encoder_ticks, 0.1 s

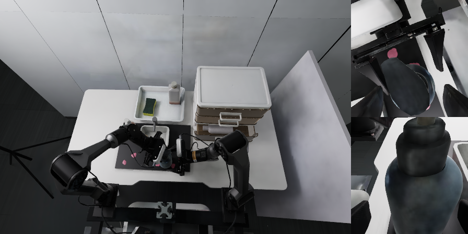R joints 33 119 -28 -63 -64 6, 162 14 77, -7 92 -38, 100 7 -2, 93. L joints -34 88 -50 -43 53 99, 169 38 156, -17 -55 -82, -95 31 -1, 63. Camera -86 -45 1047, 46 3 -89, 4 -100 -1
2422,3404,1728,1328,1321,2111,93,1665,3049,1481,1556,2655,3175,63

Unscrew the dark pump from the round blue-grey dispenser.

2443,3416,1705,1352,1323,2101,94,1653,3068,1487,1545,2633,3181,64
